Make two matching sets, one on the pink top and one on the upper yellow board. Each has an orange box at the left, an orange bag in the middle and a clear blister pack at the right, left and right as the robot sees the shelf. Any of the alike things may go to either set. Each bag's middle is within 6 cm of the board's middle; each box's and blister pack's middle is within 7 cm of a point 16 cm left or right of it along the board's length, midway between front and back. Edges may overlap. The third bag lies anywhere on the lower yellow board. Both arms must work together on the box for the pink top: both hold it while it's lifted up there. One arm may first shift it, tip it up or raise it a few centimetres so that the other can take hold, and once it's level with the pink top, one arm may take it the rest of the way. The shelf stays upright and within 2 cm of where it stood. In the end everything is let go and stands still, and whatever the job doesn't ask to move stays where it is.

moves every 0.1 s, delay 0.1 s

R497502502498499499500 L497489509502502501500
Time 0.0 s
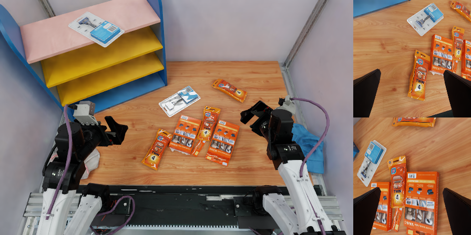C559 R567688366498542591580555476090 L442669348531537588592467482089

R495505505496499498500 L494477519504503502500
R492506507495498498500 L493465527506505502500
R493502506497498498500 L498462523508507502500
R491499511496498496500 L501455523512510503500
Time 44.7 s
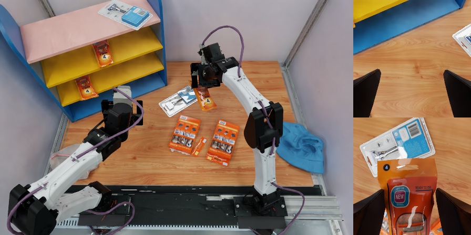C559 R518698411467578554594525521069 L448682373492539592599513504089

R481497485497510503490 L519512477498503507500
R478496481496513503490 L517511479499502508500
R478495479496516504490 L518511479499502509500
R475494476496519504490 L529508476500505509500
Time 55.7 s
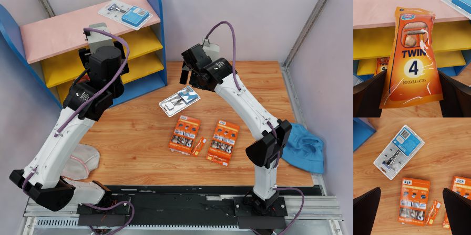C559 R515670395502567574597518482089 L441622383465517592594504534065

L493492495501497499490
L494493496501497499490
L496496497
L498499499
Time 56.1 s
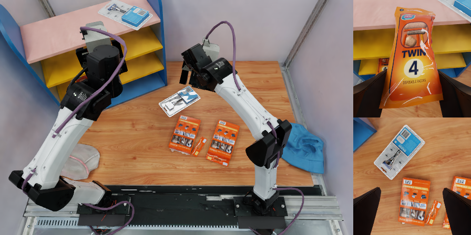C559 R515670395501567574597518482089 L440620382464516592593502536065

hold
hold
hold
hold
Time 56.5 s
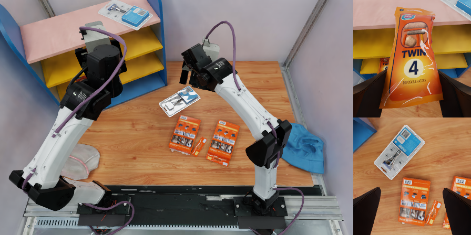C559 R515670395501567574597518482089 L439620381463516591593503537065

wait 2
L495501514
L489502528
L485503541
L495501533501504500490
L499499534502507500490
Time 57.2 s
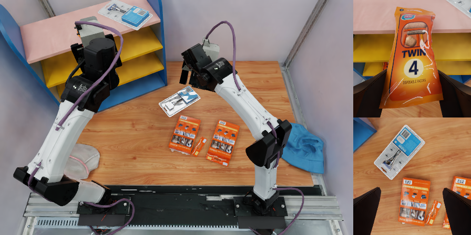C559 R515670395501567574597518482089 L433623389457518589590503543065

L498496535503507500490
L493494543504506499490
L495495535503505500490
L498497536502506500490
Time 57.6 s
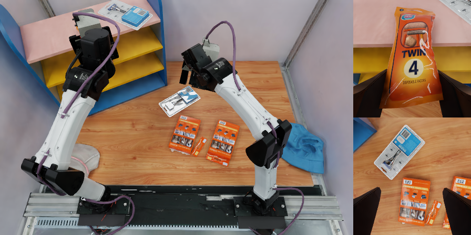C559 R515670395501567574597518482089 L429624399458518589590502543065

L498496536503507501490
L494492540504506500490
L490497544503505501490
L491500546503506501490
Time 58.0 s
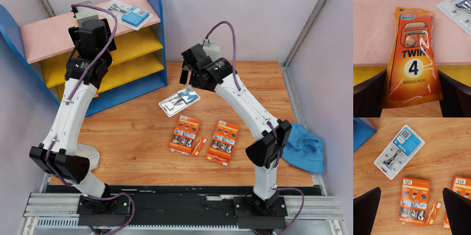C559 R515670395501567574597518482089 L425625410458519589591502542065

L497499535503506501490
L499499529503506501490
L500499524503506501490
L501501519503505501490
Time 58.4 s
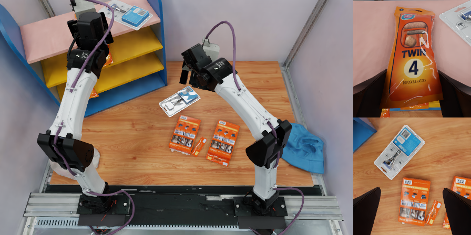C559 R515670395501567574597518482089 L422627419459519589591502542065

L501503516502505501490
L504503510501505502490
L505504508500505502490
L506503505500504502526
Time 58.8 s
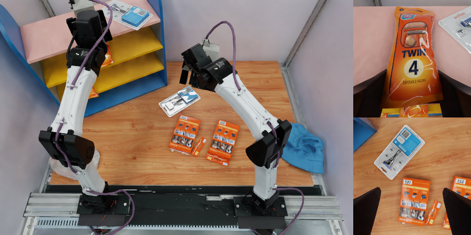C559 R515670395501567574597518482089 L421627423460517590591500541065

L506503503500504502526
L512501489500504502525
L517500475500504502500
L516499475500504502500
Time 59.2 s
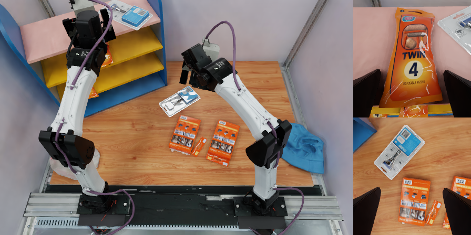C559 R515670395501567574597518482089 L421627422460517590592500540089

L521502468499505501500
L523504466499506501500
L528518467497509502500
L532522469498513501500
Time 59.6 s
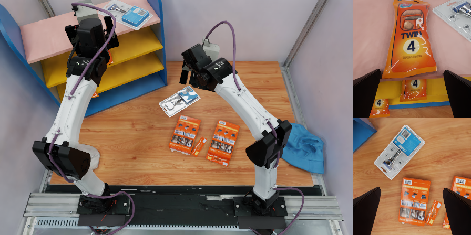C559 R515670395501567574597518482089 L426628414464517592593502537089

L533532480498516501500
L534536490499519501500
L533532497500519501500
L535531501501521501477
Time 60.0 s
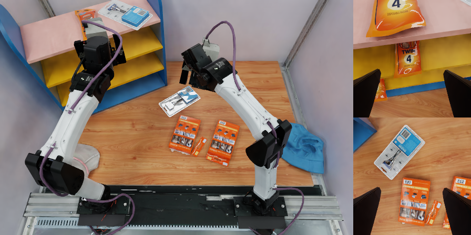C559 R515670395501567574597518482089 L432639406473522594596504527089

L536529501502523500477
L537530501502524500483
R501501499 L538530500502525500500
L538529500502525501500
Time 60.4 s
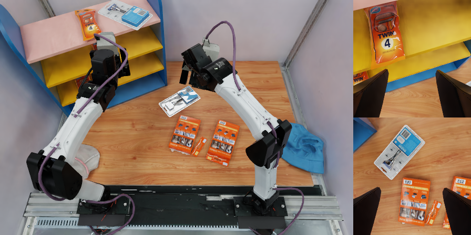C559 R515670395501567574597518482089 L439652407488527596599504511067

R501502498499500500500 L537530500503525501500
R505507492496499504500 L537530499503525501500
R508512486493498507500 L537530499503525500500
R512517481491497510500 L537530500503525500500
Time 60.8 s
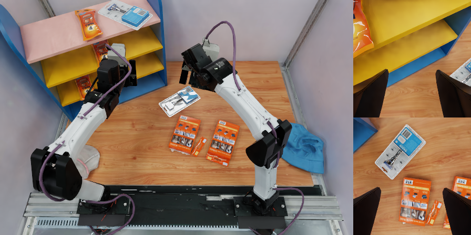C559 R514671395500568574596519482089 L447665407506530595600504492067

R514516477491497513500 L536532501503525501500
R512515475491497515500 L536538501502525501500
R509516475490496517500 L536542500501525502500
R508518475489496517460 L536542499501525501500
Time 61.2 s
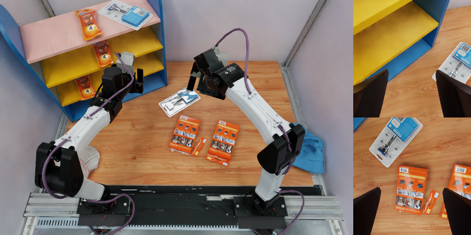C559 R520676389492574567595526482089 L456675407524531592596503474067

R507520475489495518460 L536540498501525501500
R507522473488495518462 L535539498502525501500
R506521472488495518488 L535539497502525501500
R506519473489495518493 L535539496502525501500
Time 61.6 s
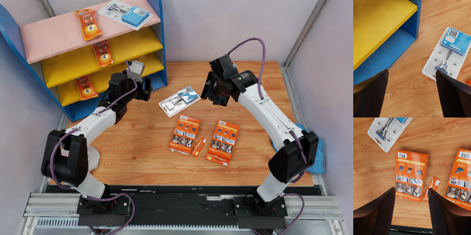C559 R525682382480579558590538480044 L464689408541535584590502456067

R505519473489494518500 L534539494502525500500
R506520472489494518500 L534539493501525500500
R506520471488493518500 L533539492501525500500
R505519472489493517500 L532537492502525500500
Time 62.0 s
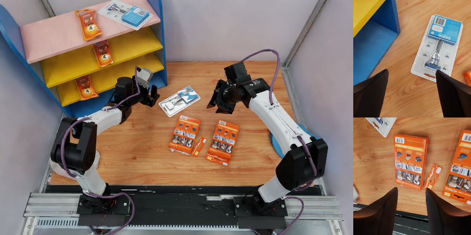C559 R530688376467581549584549476041 L471702409555538575581500441067

R501513477492493513500 L526525493503520500500
R500511479494493511500 L524516494504519499500
R499510480495493510500 L522508496505517499500
R502511480494494510500 L521505498506516498500
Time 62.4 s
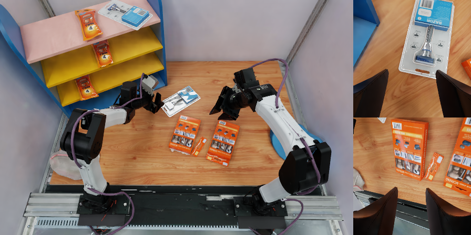C559 R532691371457580542578556473041 L476714408564541564572497430067

R503511482494494508500 L520506498505514498500
R501509483495494507500 L518505497505513498500
R499508484496494507500 L517502497505512499500
R499509484496495506500 L516499497506512499500
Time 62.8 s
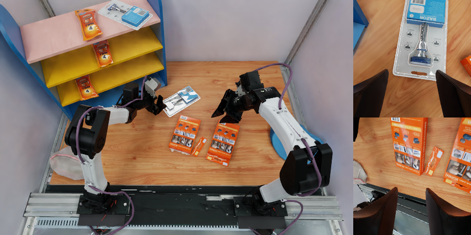C559 R534693369451579538575560473041 L479718408569542559566496425067

R500508484496496506500 L516499497505511499500
R501507485496496505500 L516500496505511498500
R501506485497496505500 L516501496504511498500
R500506487497496504500 L515499495504510498500
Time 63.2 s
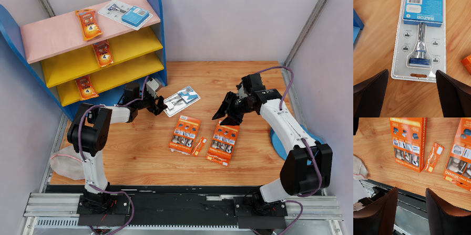C559 R534695367448578535573562472041 L480720408571541557564497423067

R499506487497496504500 L514496495504509499500
R498504489498497503500 L512494495505508499500
R498505489498497503500 L512494495505508499500
R498505489498497502500 L512494495504508499500
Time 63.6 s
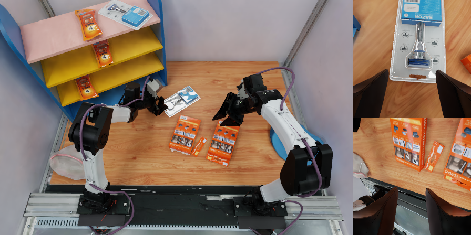C559 R535695367446577535573563472041 L481721408572541556562497422067

R498505489497497502500 L512494495504507498500
R499503491498498502500 L511495495504506498500
R499502494 L508497496503505499500
R500501495 L504499497501503500500
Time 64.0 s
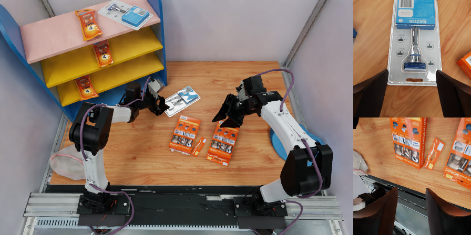C559 R534696365444576533572564473041 L483719407576538553558499419067

R500500498 L500502498
L498503499
L498503500
L498503500
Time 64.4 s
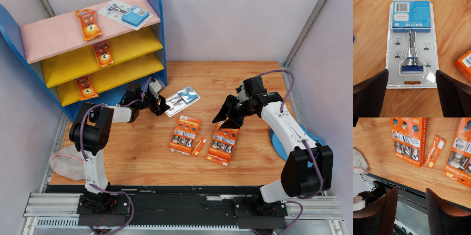C559 R534696364444576532572564473041 L484719407577537552556500417067

L498503500
L498503500
L498502500
L498502500
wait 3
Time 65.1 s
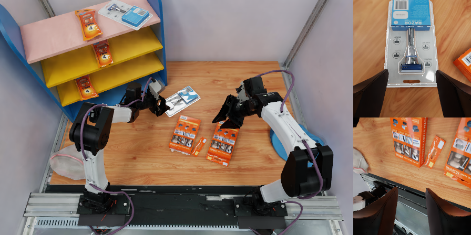C559 R534696364444576532572564473041 L484719406577538551556499417067

hold
hold
L508509507
L516519513501498500500
L520526515
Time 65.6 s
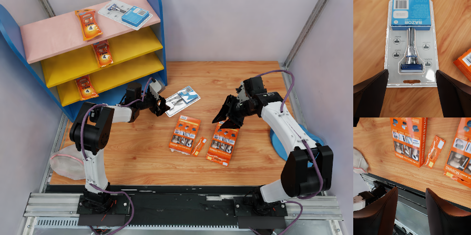C559 R534696364444576532572564473041 L484721407577539551556499417067

L522526512
L517515510502498498500
L511503511504498497500
L506504505501498498500
